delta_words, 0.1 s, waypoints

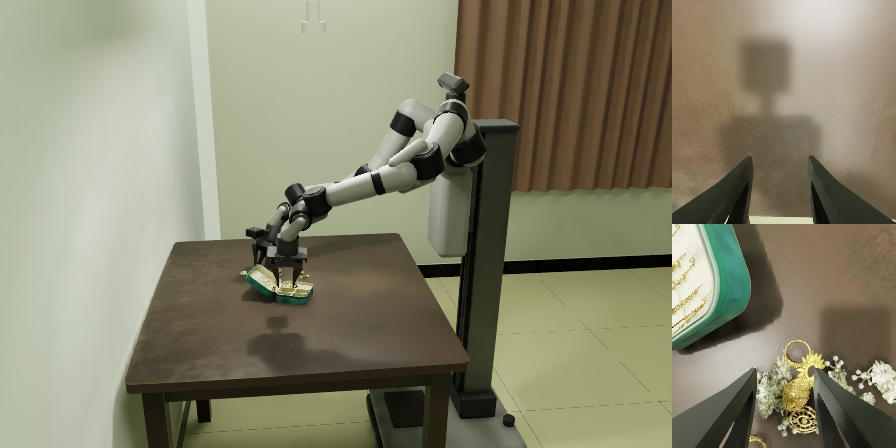R -234 786 1759, -31 84 -45, -83 0 56, 35. L -132 697 1455, -7 100 3, 100 7 7, 34. Camera 831, 0 34 94, 100 0 0

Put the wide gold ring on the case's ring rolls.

R left 16 down 8 near 13 tipnear 1 ccw 1 open 1 L right 0 tipaway 0 open 1
